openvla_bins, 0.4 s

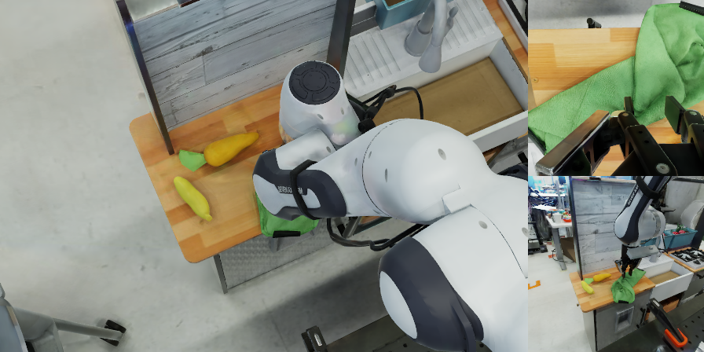R 65 -27 1406, 0 29 96, -91 39 -12, 35. Camera 1404, 1 -28 -96

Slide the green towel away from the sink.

128 135 150 128 128 128 102
